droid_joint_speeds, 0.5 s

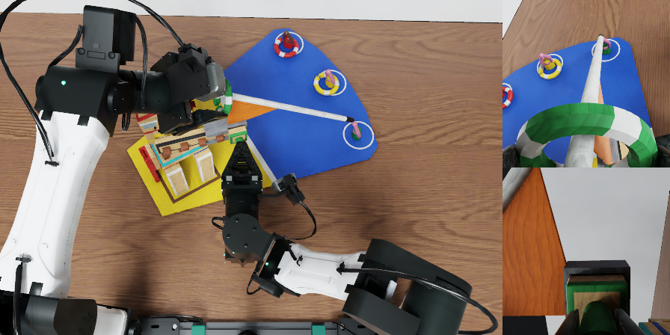R joints 64 103 40 62 62 90, 313 37 199, 100 2 1, 1 -1 -100, 18. L joints -9 90 94 -58 47 61, 350 78 316, 29 -78 -56, -96 -20 -22, 60. Camera 15 40 893, 36 -3 -93, 0 -100 3

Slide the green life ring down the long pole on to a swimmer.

[0.00, 0.00, 0.00, 0.00, 0.00, 0.00, 0.84, 0.00, 0.05, -0.01, 0.01, 0.09, 0.03, 0.81]
